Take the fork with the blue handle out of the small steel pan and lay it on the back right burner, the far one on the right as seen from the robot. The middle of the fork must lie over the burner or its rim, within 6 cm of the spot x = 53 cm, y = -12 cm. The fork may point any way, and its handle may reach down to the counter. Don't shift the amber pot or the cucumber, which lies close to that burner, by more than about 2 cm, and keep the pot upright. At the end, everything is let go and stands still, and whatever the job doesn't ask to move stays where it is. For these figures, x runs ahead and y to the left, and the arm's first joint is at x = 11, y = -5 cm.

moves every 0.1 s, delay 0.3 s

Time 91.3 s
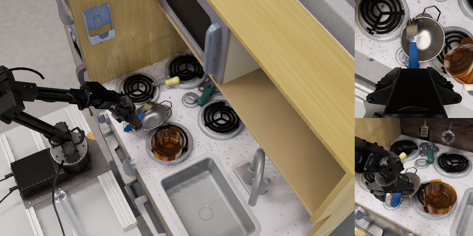C558 R472754403516597520418502557046

R498513499
R500506500500500500460
R500502500500500500460
R501500500500500500469
R501500500500500500477
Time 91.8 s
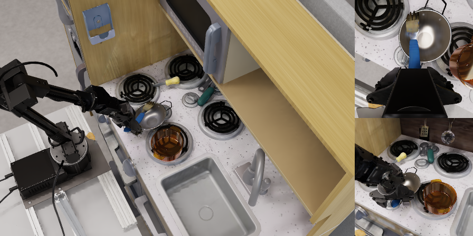C558 R471761403516597521417502556038

R501500500500500499477
R501500500500500500477
R501494500
R501488500
R500481500
R503475501
R507475501
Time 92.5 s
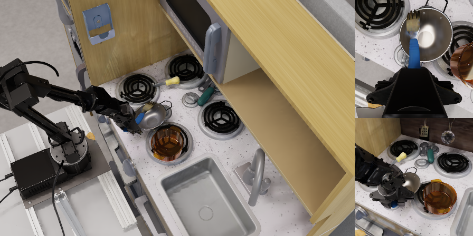C558 R471761402515597520417501556023

R509478501
R506487500
R502495499
R501498498
R500498499
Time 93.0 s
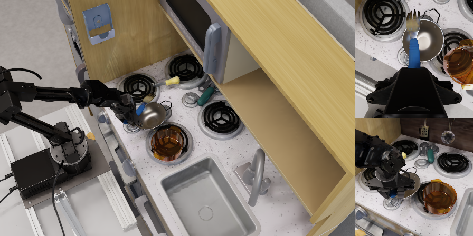C558 R472751403514597521417500556023

hold
hold
hold
hold
hold
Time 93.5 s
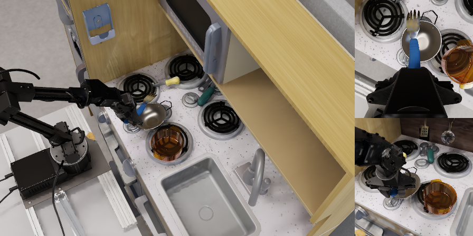C558 R473750403515597521417500556023

hold
R513498502500503499490
R527496504501506499490
R535497504501508499490
R536500503501508500490
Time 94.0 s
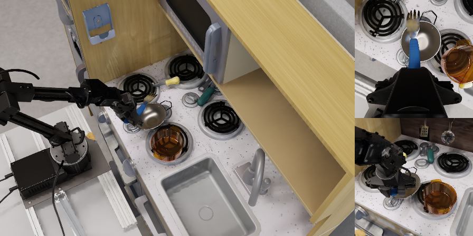C558 R473749403516597521418501557023

R534501504501507500490
R534504503501508499490
R536505504501508499490
R534505504501507500490
R534508504501508499490
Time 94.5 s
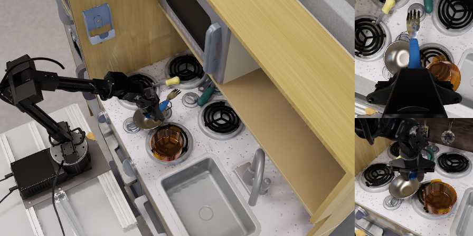C558 R491747405520596520425502566023

R535511503501508499490
R532511503501507500490
R532514503502507499490
R532517503502507499490
R529517502501507500490
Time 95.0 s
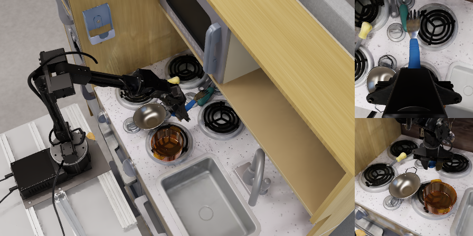C558 R508750408523596519433501574023

R518511501501505500490
R513512500501504499490
R513513501501505499490
R512513500501505500490
R510512500501504500490
